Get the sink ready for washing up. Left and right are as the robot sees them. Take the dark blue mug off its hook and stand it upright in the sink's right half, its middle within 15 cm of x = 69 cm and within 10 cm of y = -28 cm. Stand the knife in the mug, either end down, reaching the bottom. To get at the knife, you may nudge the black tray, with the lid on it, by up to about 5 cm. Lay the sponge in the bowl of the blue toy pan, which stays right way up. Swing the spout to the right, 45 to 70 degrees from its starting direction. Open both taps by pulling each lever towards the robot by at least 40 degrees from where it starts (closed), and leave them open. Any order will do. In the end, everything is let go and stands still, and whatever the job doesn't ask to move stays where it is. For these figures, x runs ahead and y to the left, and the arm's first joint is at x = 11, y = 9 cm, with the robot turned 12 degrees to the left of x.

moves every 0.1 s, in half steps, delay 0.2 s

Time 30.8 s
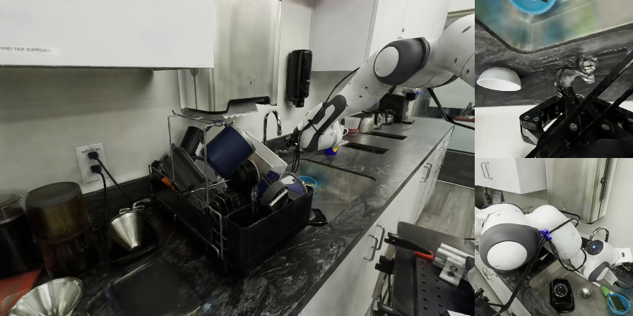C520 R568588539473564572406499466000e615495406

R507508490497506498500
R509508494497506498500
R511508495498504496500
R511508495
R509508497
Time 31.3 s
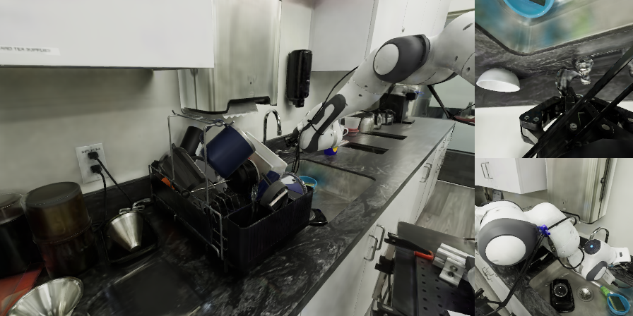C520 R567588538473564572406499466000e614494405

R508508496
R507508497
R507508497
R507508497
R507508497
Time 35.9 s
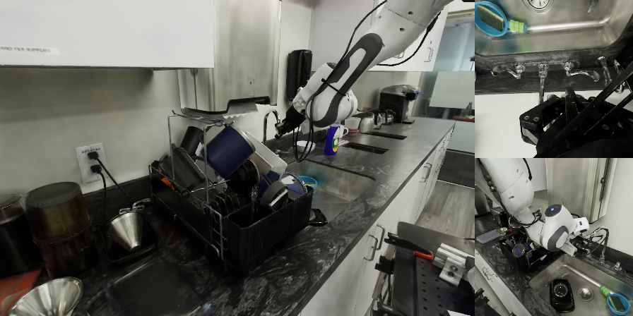C520 R542563483461576552419499441000e617453377

R467480533506492502500
R471480531506494502500
R480480530506496502500
R489484524
R494488513
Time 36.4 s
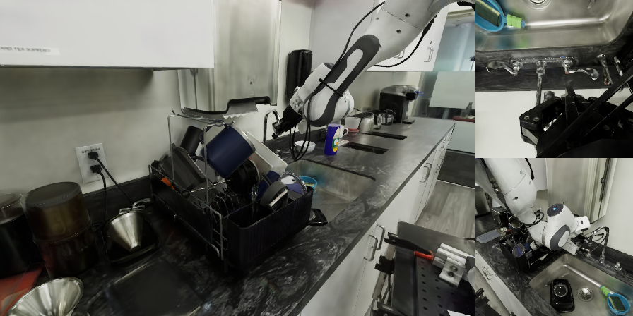C520 R539562486459575552421500439000e617454379

R499494504
R501496498
R502498494
R502500494
R502500494
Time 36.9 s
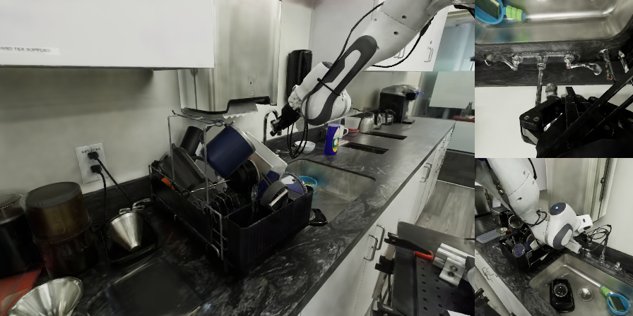C520 R538561488459574553421500438000e617455380

R503500495
R503500495
R503500495
R503500495
R503500495
R503498495
R502498497
R502496497
R501496498
R501496498
R501496498
R501496498
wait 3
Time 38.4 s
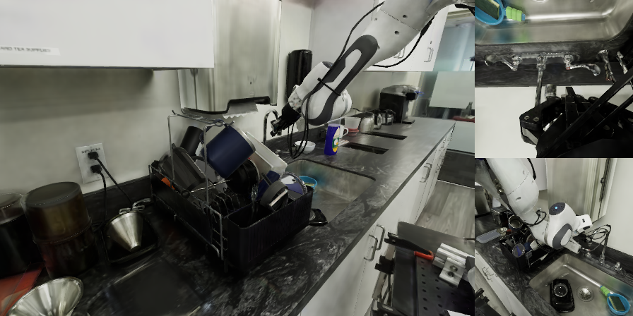C520 R538560488459574553421500438000e617455379

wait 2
R520500514
R541500525
R559502538
R567502543
R567504551
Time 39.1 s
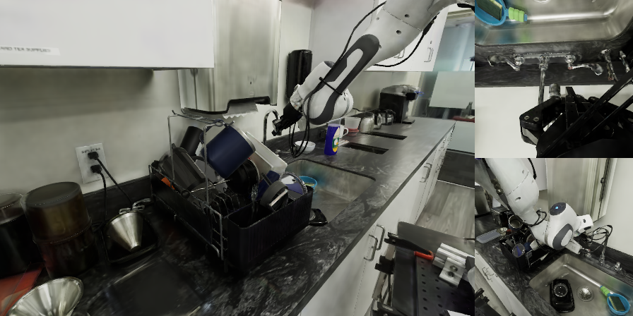C520 R542560489459574553421500439000e620455380

R564506558
R557506565
R550506575
R540506580
R530506581
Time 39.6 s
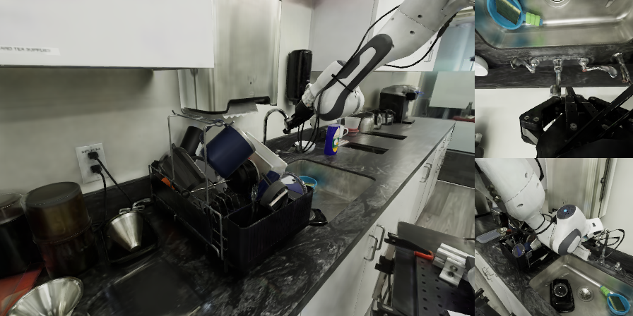C520 R555560496460575553420501439000e629456383

R521504575
R510504560
R505502557
R503502553
R504500551
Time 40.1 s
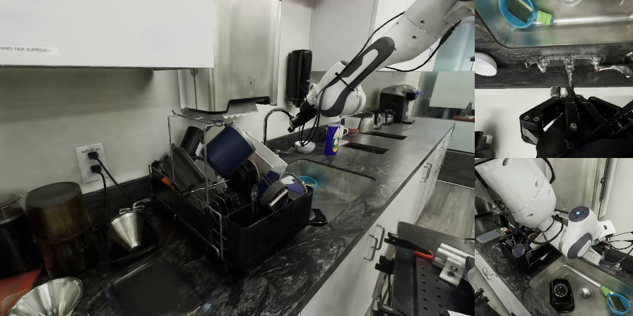C520 R560560504460575553421501439000e634460387

R507500551
R508500549
R508500549
R508500549
R507500543
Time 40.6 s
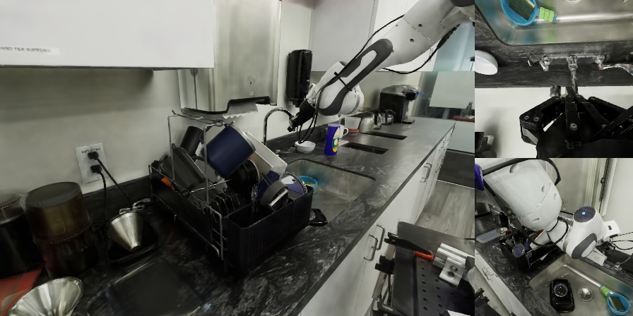C520 R561560508460575553421501439000e635462389

R506500538
R505502532
R504502529
R505502525
R504502519
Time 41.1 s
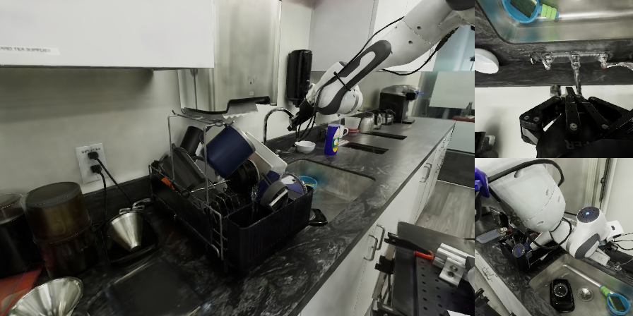C520 R561560511460575553421501439000e636464391

R500502510
hold
hold
R499500494
R499498494
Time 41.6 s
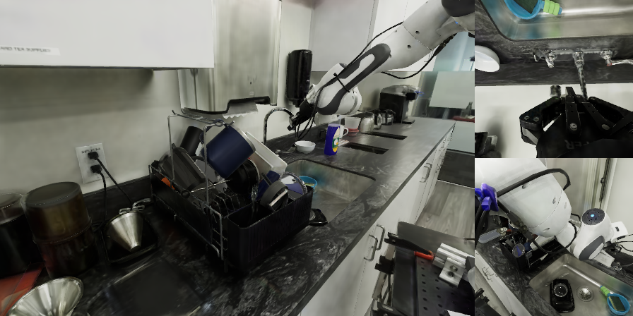C520 R562561514459574553421500439000e638466392

R499498494
R499498494
R499498494
R499498494
R499498494
R499498494
R499498494
R499498494
R501498496
R501498496
R501500496
R501500496
R501502496
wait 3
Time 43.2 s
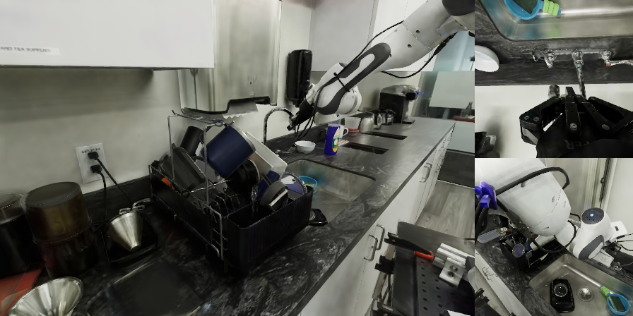C520 R561560513459574553421500438000e637466392

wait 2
R482500480499500502500
R462502457
R444502440498500503500
R429504437495500511500
R422508440492498519500
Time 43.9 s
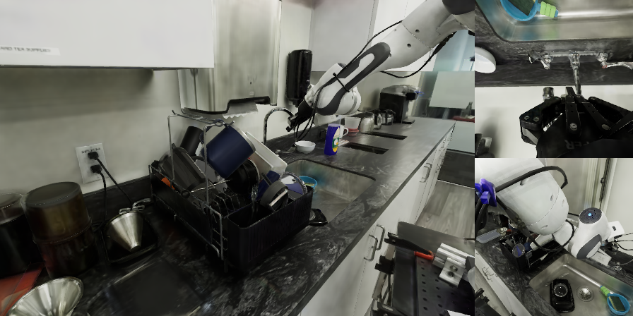C520 R557561509458575551422500437000e636465391

R424512448489498524500
R419516455488496528500
R414520463486496531500
R409522470485494536500
R405524476484494538500
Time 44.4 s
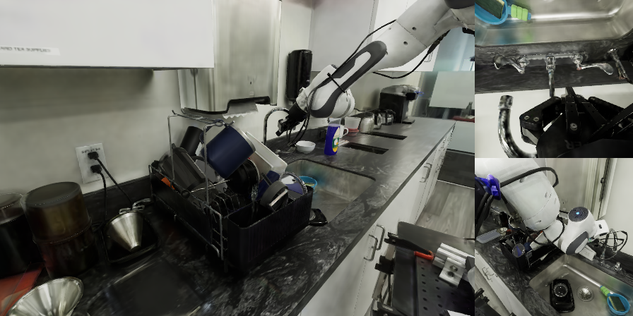C520 R543564497451575544425489435000e634465392

R403524482486494539500
R404520492487494537500
R401518507490496537500
R397518519490496537500
R403518528491498535500
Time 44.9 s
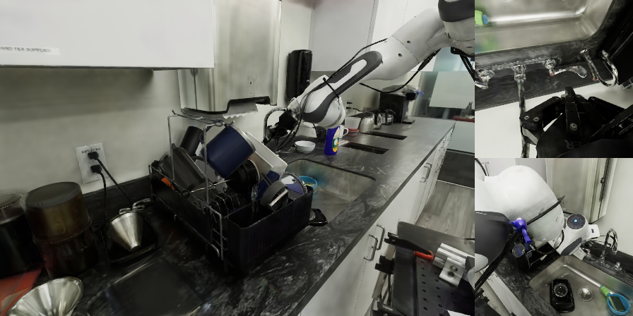C520 R527570487438571533432471433000e637474398

R424512533494500527500
R434512540494500523500
R442510543496500519500
R447506542496502517500
R453506541496502517500
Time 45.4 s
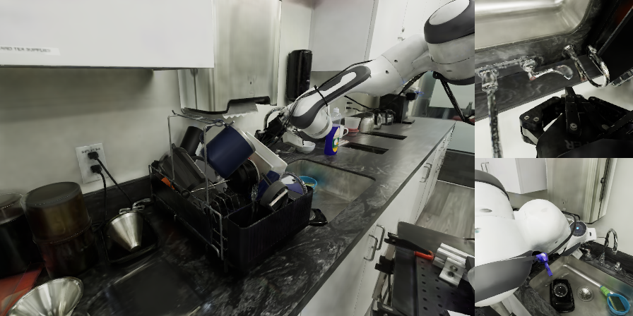C520 R514574487429565527438460433000e637486405

R460506538497502515500
R465504537498502513500
R471504536497502512500
R475504534497502512500
R476504535498502511500
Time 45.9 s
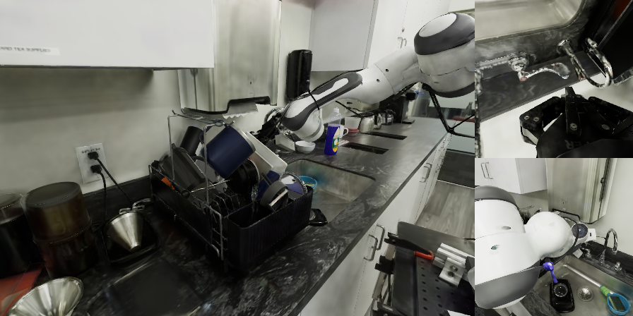C520 R508576488426562526440456433000e634493407

R477504533498502511500
R483502532498504511500
R489500531499504509500
R494498530499504509500
R497498529500504507500
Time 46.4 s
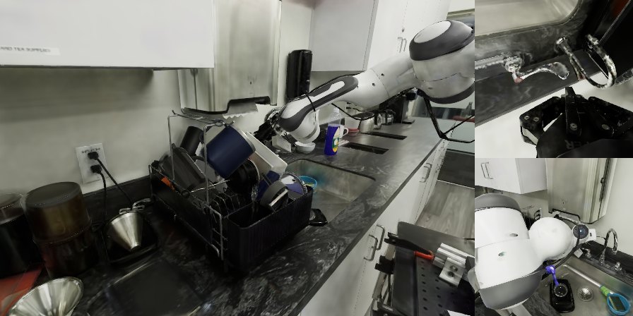C520 R505577489425561524442454433000e633496408

R497496529498504506500
R496498527498504506500
R496498524498504506500
R496500517
R497502508
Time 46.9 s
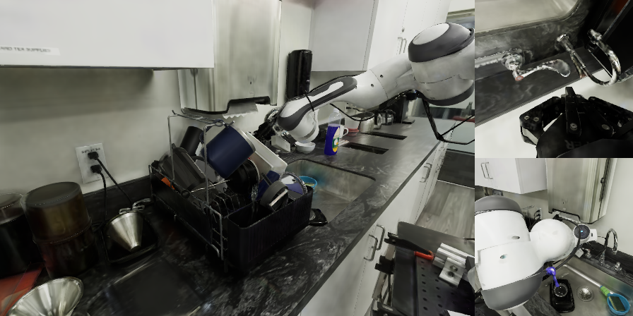C520 R505577492424560525441453434000e632498408

hold
hold
hold
hold
hold
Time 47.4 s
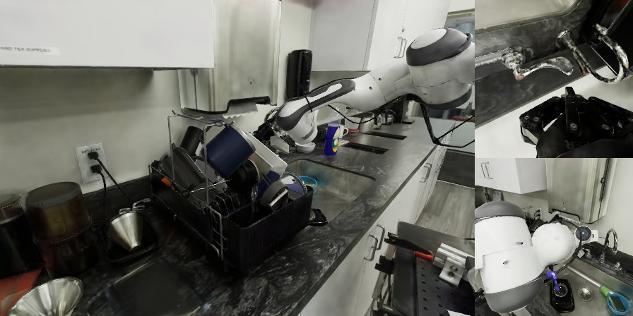C520 R504577493423558525442452434000e632500409

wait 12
R502502497
R502504497
R503504499
R503502499
hold
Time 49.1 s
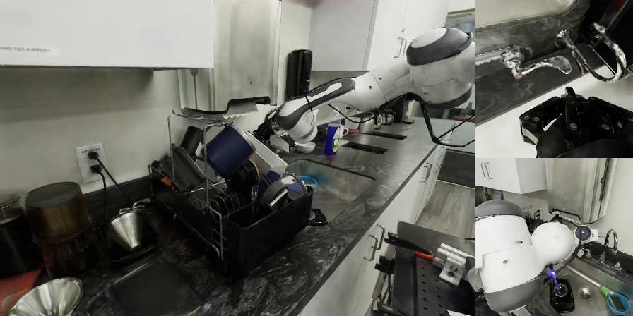C520 R504577493423558525442452434000e632500409

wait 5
R477518509
R454536514
R449538518
R440542524
R438548530
R444552532
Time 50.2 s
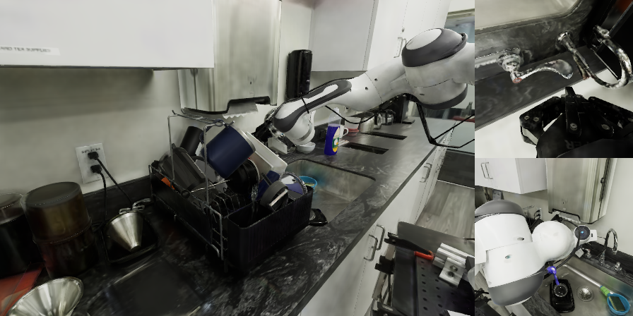C520 R500580492424560525441453434000e628501409

R449556533
R463546530
R476536525
R499530504
R518526484
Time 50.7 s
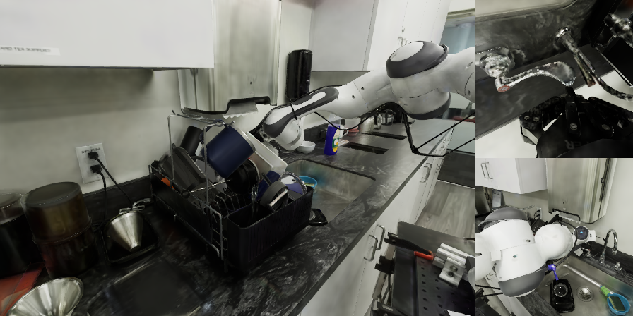C520 R493585495424560525441452434000e621507409

R534524468
R546522454
R558516450
R565510450
R551510457
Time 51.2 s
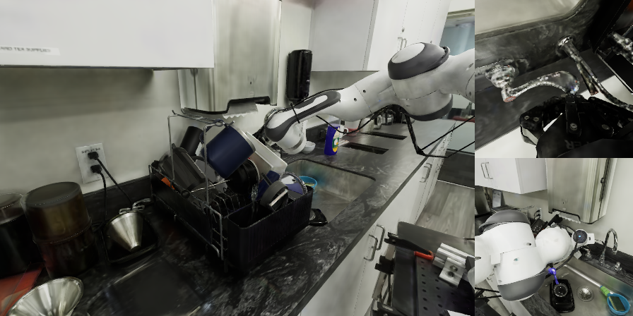C520 R497588491424559526441452436000e624507409

R550510466
R544510472502494501500
R540510474503494502500
R526510476503494502500
R522510479503494502500
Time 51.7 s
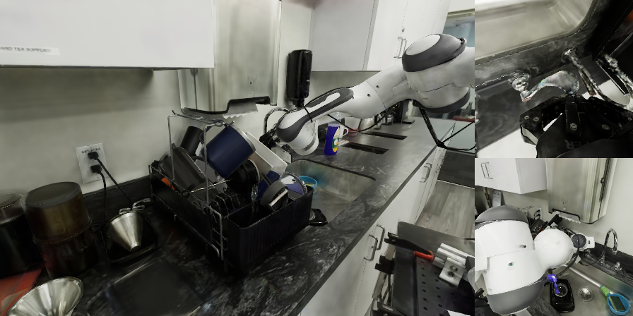C520 R507588489424560526440452436000e632503409

R516510480502494504500
R514510480502494504500
R514510480502494504500
R512510479502494504500
R512510479502494504500
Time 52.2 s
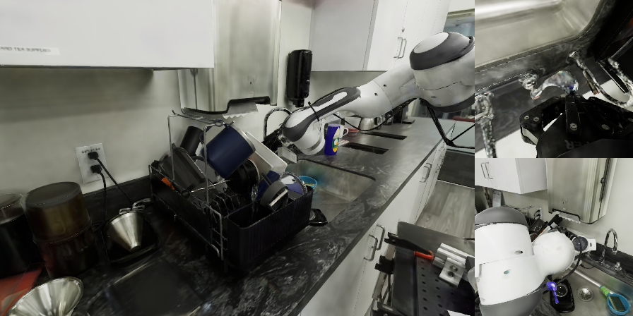C520 R513588489425560527440452436000e637502409

R509510477502494504500
R502510475502494504500
R498510474502492504500
R494510474501492503500
R492510473501492503500
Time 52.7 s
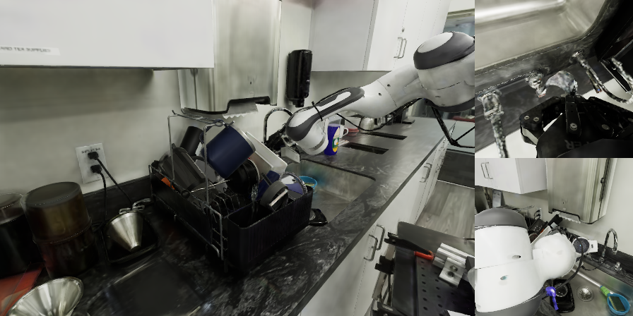C520 R515588490425560527439453436001e640501409

R492510473501492503500
R492510473501492503500
R492510473501492503500
R492510473501492503500
R518472464501492503500
R544432453501492503500
R570408426494488501514
R588394407487484498500
R582404401483482496506
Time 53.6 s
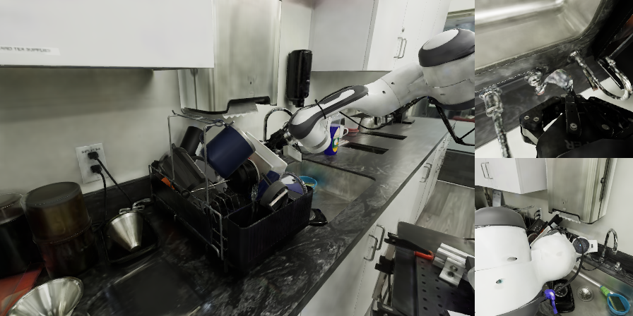C520 R519583487424559526441451436004e645498407

R572418401482482495500
R559428407482484495500
R533442433488488497500
R529426425483486496507
R530408414476482496507
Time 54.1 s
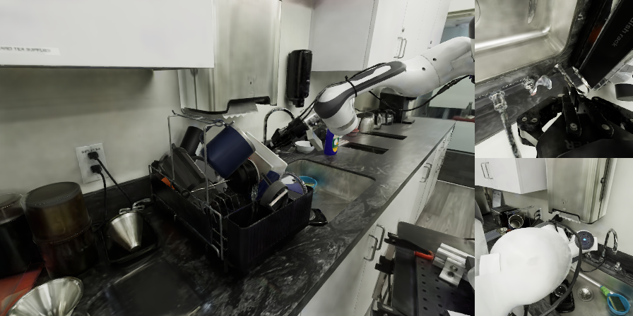C520 R534571471424564510445445437010e662485398

R525382399470478494511
R524368393468478493507
R510362393468476493512
R496362396470476491507
R484362399470476491511
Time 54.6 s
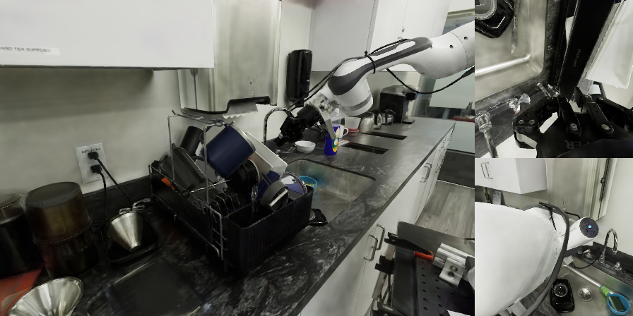C520 R538557450427567484451434443027e670476389

R479362403470476491506
R475378420477480494508
R473394436484486499500
R472408445488488499500
R480424469493492503500
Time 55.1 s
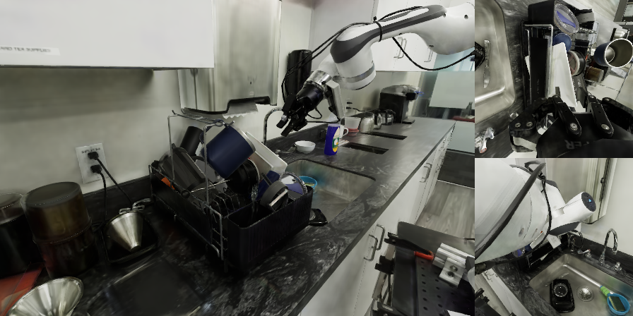C520 R535541426437565457454425453042e670469384

R474434468498494503500
R467440460499496504500
R461440451499496504500
R464444461501496506500
R465448469504496505500
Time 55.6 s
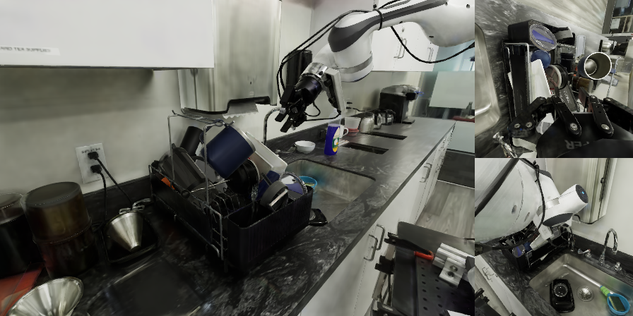C520 R531536413441562448454422458042e668467383

R467450480504498505500
R469450486504500508500
R470450494506500509500
R473450501506500509500
R473450508509502508500
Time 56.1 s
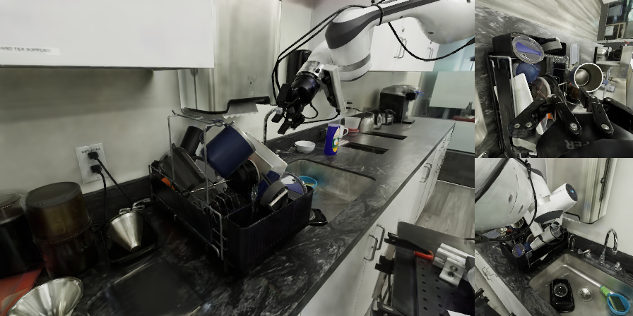C520 R528534402445561443454421460042e667466383

R473450511509502508500
R473450511509502508500
R472450512510502510500
R472452512510502510500
R473452518509504511500
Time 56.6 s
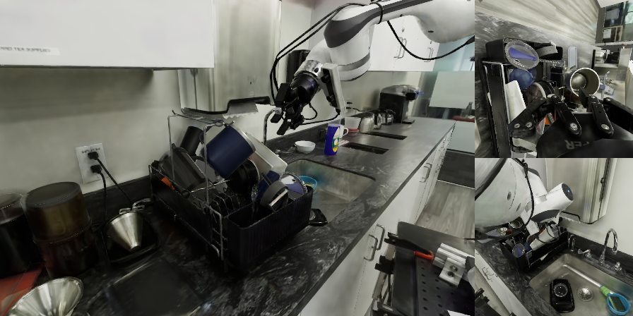C520 R527534398446560441454420461042e666465383

R474452524509504511500
R475452529511504512500
R476452532512504511500
R476452532512504511500
R476452532512504511500
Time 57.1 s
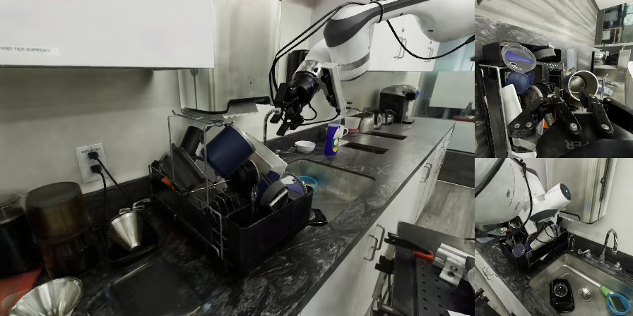C520 R526534396447560440454420461042e666465383

R481458531510504510500
R490470525507504507500
R499486516504502505500
R503496509
R505502503
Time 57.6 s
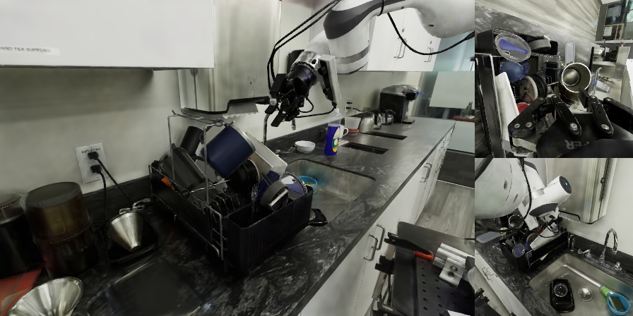C520 R523527400443560444457420459042e665464382

R504504501
R502504497
R502504497
R501504496
R501504496
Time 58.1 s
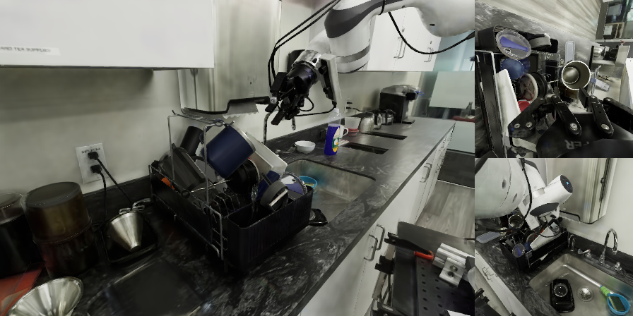C520 R523527401442560445457420458042e666464382

R501504496
R502504497
hold
hold
hold
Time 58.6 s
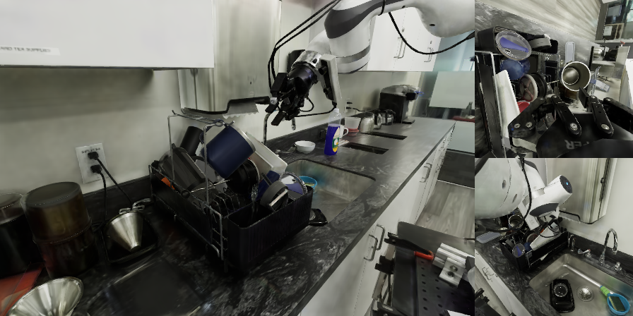C520 R523528400442560444457420458042e666464382

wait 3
R489514480500516500500
R480530462500530500500
R472544438498542499500
R471554425498548496500
R463558426498542496500
R456556434499534494500
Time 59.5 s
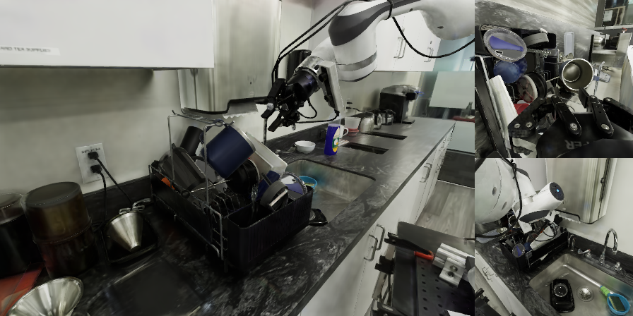C520 R519533395432558455453418467042e667463380

R456542451499526497500
R449530461499516497500
R450524471498510499500
R450520478497506498500
R456512482497506498500
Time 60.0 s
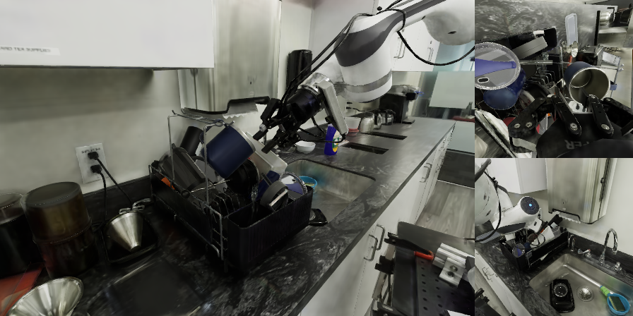C520 R513543386427559466447419473042e663461380

R460506485
R463502487
R465502488
R465502488
R463500490
